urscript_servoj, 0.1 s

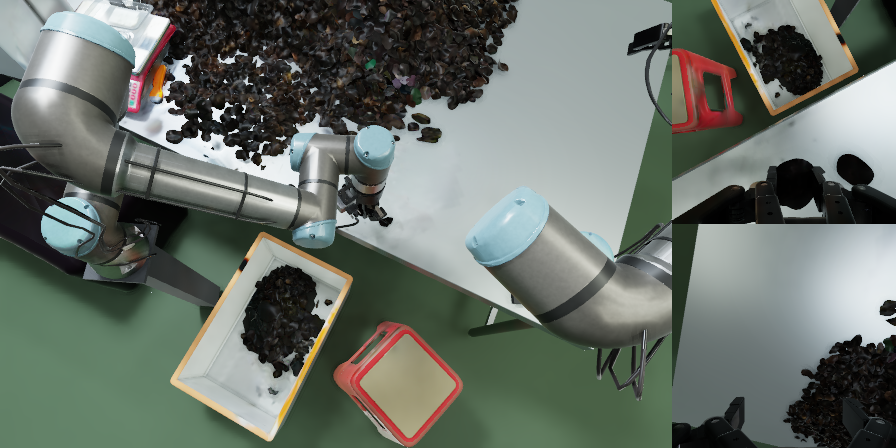R joints 45 -126 111 -95 -70 -42, 375 -616 422, 47 2 -88, -2 100 1, 88. L joints 0 -63 92 -119 -90 -39, 134 -81 97, 0 0 -100, 78 63 0, 34. Camera -234 -26 1009, 33 1 -94, 7 -100 1
servoj([0.7775, -2.2057, 1.9360, -1.6522, -1.2190, -0.7411]) # right
rq_move(0) # right
servoj([0.0041, -1.0967, 1.6040, -2.0813, -1.5713, -0.6768]) # left
rq_move(155) # left

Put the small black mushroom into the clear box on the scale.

servoj([0.0353, -1.1009, 1.6059, -2.0768, -1.5713, -0.6556]) # left
rq_move(154) # left
